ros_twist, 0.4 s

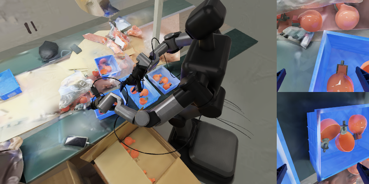R 435 103 144, 34 39 -85, 56 64 52, 102. L 599 293 129, 64 -20 -74, -43 -90 -13, 102. Camera 49 744 1148, 24 -54 -81, -91 -41 0

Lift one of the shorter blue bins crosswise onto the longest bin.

right_twist: {linear: {x: 0.003, y: 0.012, z: -0.028}, angular: {x: -0.01, y: 0.02, z: 0.00}}
right_gripper: {position: 0.061}
left_twist: {linear: {x: -0.001, y: 0.012, z: -0.020}, angular: {x: -0.01, y: -0.01, z: 0.00}}
left_gripper: {position: 0.061}
